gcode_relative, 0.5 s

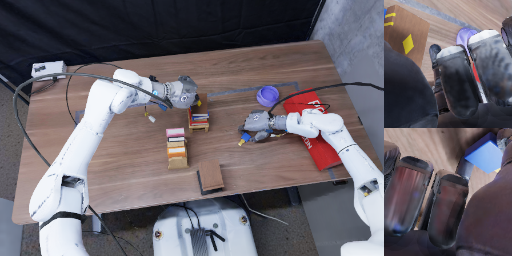R 528 -241 10, 2 1 -100, -83 -56 -2, 29, tips -52 -146 238, -49 -185 239, -25 -147 137, -3 -149 134, 15 -155 126. L 647 17 242, 81 -14 -57, -17 -99 0, 79, tips -83 121 228, -86 216 227, -35 153 129, -16 156 127, 5 164 120. Camera 117 77 1038, 43 -8 -90, -18 -98 0

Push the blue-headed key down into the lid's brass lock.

T1 G91 G1 X0.2 Y0.2 Z31.4 A-0.1 B-0.2 C0.0 S17.1
T2 G91 G1 X0.0 Y0.0 Z0.0 A0.0 B0.0 C0.0 S82.1
